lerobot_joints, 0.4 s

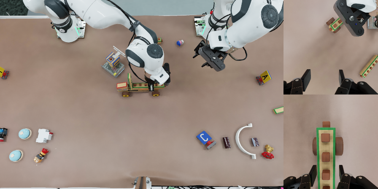R joints 45 48 11 -73 -11 120 -34, 453 66 93, 1 -3 -100, 100 4 1, 48. L joints -16 -15 -4 -132 -22 113 30, 407 305 305, -15 -31 -94, -62 -71 33, 59. Camera 861 37 1038, -35 -2 -94, -1 100 -2
{"right_j1.pos": 44.8, "right_j2.pos": 48.2, "right_j3.pos": 11.2, "right_j4.pos": -72.6, "right_j5.pos": -11.2, "right_j6.pos": 119.8, "right_j7.pos": -33.6, "right_grip.pos": 54, "left_j1.pos": -15.9, "left_j2.pos": -15.2, "left_j3.pos": -4.1, "left_j4.pos": -131.6, "left_j5.pos": -21.9, "left_j6.pos": 112.9, "left_j7.pos": 29.8, "left_grip.pos": 67}

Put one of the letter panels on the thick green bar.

{"right_j1.pos": 44.5, "right_j2.pos": 46.1, "right_j3.pos": 12.0, "right_j4.pos": -71.0, "right_j5.pos": -10.2, "right_j6.pos": 116.1, "right_j7.pos": -34.1, "right_grip.pos": 53, "left_j1.pos": -13.0, "left_j2.pos": -17.9, "left_j3.pos": -1.8, "left_j4.pos": -136.6, "left_j5.pos": -18.5, "left_j6.pos": 114.2, "left_j7.pos": 28.1, "left_grip.pos": 48}
